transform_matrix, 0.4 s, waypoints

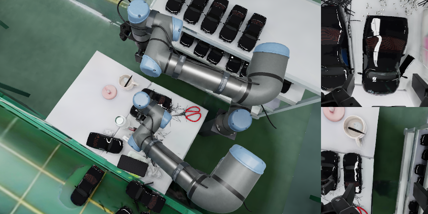R 590 -298 357, 0 -1 -100, 0 -100 1, 87. L 509 -60 116, 2 1 -100, 2 100 1, 87. Camera 352 75 1212, 7 -18 -98, -92 -40 0
right matrix: 1.000 0.004 -0.002 0.590 0.004 -1.000 -0.005 -0.298 -0.002 0.005 -1.000 0.357; gripper: 0.087
left matrix: -1.000 0.022 0.020 0.509 0.022 1.000 0.012 -0.060 -0.020 0.012 -1.000 0.116; gripper: 0.087

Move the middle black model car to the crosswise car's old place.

left matrix: -0.995 0.099 -0.002 0.507 0.099 0.995 -0.001 -0.065 0.002 -0.001 -1.000 0.119; gripper: 0.088
